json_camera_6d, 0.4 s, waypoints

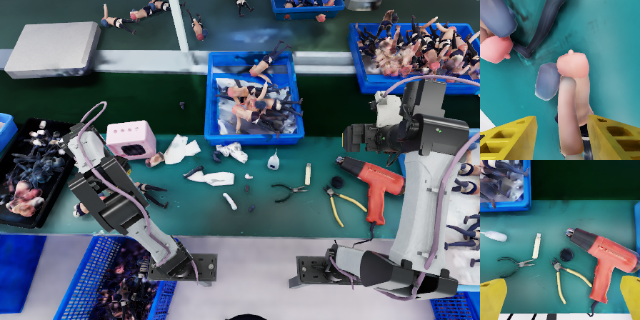R 327 -51 676, 1 -5 100, 100 -1 -1, 94. L -391 73 880, 1 53 85, 36 -79 49, 41. Camera 890, -1 -47 -88
{"right": {"position": [0.327, -0.051, 0.676], "rotation": [-0.015, -0.999, -0.049, 1.000, -0.014, -0.013], "gripper": 0.094}, "left": {"position": [-0.391, 0.073, 0.880], "rotation": [-0.932, -0.303, 0.198, 0.362, -0.793, 0.491], "gripper": 0.041}}

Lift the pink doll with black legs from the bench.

{"right": {"position": [0.327, -0.051, 0.676], "rotation": [-0.015, -0.999, -0.049, 1.000, -0.014, -0.013], "gripper": 0.094}, "left": {"position": [-0.393, 0.070, 0.883], "rotation": [-0.934, -0.306, 0.185, 0.357, -0.801, 0.480], "gripper": 0.040}}
